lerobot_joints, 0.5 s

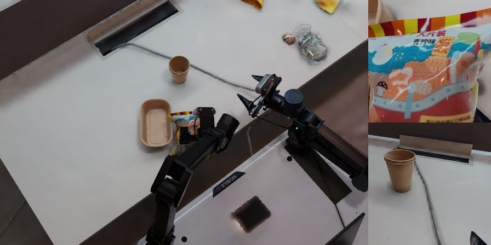R joints 10 2 0 -5 -5 -6, 240 -249 130, 95 26 -15, 27 -96 7, 88. L joints -70 105 70 -40 -42 -30, 236 -8 63, 66 5 -75, -40 -82 -40, 88. Camera -239 388 1550, 32 -24 -91, -60 -80 0
{"right_j1.pos": 10.3, "right_j2.pos": 1.5, "right_j3.pos": 0.0, "right_j4.pos": -5.0, "right_j5.pos": -5.2, "right_j6.pos": -5.6, "right_grip.pos": 100, "left_j1.pos": -70.1, "left_j2.pos": 104.9, "left_j3.pos": 70.1, "left_j4.pos": -39.8, "left_j5.pos": -42.0, "left_j6.pos": -30.1, "left_grip.pos": 100}

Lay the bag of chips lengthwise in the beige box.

{"right_j1.pos": 10.3, "right_j2.pos": 1.5, "right_j3.pos": 0.0, "right_j4.pos": -5.0, "right_j5.pos": -5.2, "right_j6.pos": -5.6, "right_grip.pos": 100, "left_j1.pos": -70.1, "left_j2.pos": 105.0, "left_j3.pos": 69.7, "left_j4.pos": -39.1, "left_j5.pos": -42.0, "left_j6.pos": -29.7, "left_grip.pos": 100}
